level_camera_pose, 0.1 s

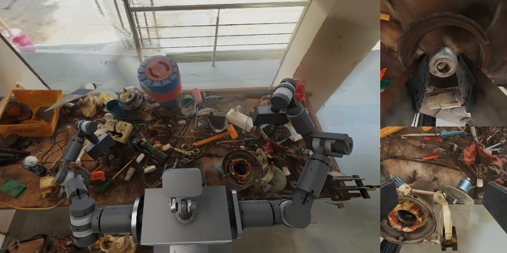R 342 842 507, 1 100 1, 100 -1 2, 86. L -533 1165 507, 23 96 -18, 63 -1 77, 27. Camera 1226, -2 85 53, 100 3 0
R585711377501600501600499502086 L367791377523596482563499577027

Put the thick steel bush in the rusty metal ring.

L367794377523596481563500577000
